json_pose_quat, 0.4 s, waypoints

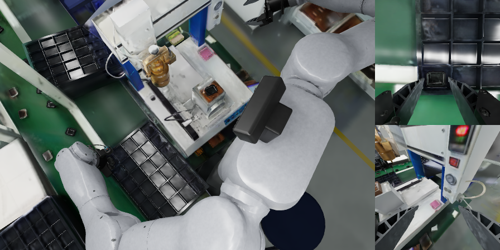R 248 -506 233, 71 38 -59, 47 -88 0, 82. L 441 238 -13, -4 -14 -99, -96 28 0, 50. Camera 97 167 1010, 14 -23 -96, -85 -52 0
{"right": {"position": [0.248, -0.506, 0.233], "rotation": [0.109, -0.865, -0.215, -0.440], "gripper": 0.082}, "left": {"position": [0.441, 0.238, -0.013], "rotation": [0.058, 0.598, -0.798, 0.044], "gripper": 0.050}}

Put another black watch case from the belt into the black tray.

{"left": {"position": [0.441, 0.238, -0.008], "rotation": [0.060, 0.596, -0.800, 0.043], "gripper": 0.045}}
